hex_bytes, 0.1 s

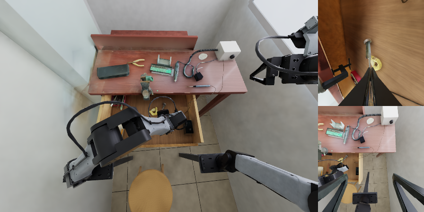R 354 256 215, 0 88 48, 100 -2 3, 98. L 39 651 226, -12 73 67, 22 68 -70, 4. Camera 574, 3 92 39, 100 -3 0

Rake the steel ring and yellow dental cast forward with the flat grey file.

8008008008008008000007E78437BE7F07FC803FFF
